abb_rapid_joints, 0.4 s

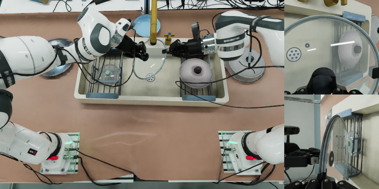R joints 23 -1 8 -134 98 127 -41, 431 -73 310, 4 94 -34, -1 -34 -94, 4. L joints -22 6 -19 -121 -52 141 -1, 431 33 274, -2 -65 -76, -3 -76 65, 32. Camera -38 30 1035, 32 1 -95, 0 -100 -2
T_ROB_R: MoveAbsJ [23.0,-0.6,7.8,-133.9,98.2,127.5,-41.3], vmax, fine, tool0;
T_ROB_R: g_MoveTo 3.8;
T_ROB_L: MoveAbsJ [-21.9,5.9,-19.2,-120.9,-51.6,140.7,-0.7], vmax, fine, tool0;
T_ROB_L: g_MoveTo 32.4;

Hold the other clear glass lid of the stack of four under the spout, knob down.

T_ROB_R: MoveAbsJ [23.0,-1.2,7.7,-134.4,97.9,127.3,-40.9], vmax, fine, tool0;
T_ROB_R: g_MoveTo 0.0;
T_ROB_L: MoveAbsJ [-21.8,6.2,-19.1,-120.7,-51.4,140.3,-1.1], vmax, fine, tool0;
T_ROB_L: g_MoveTo 65.1;
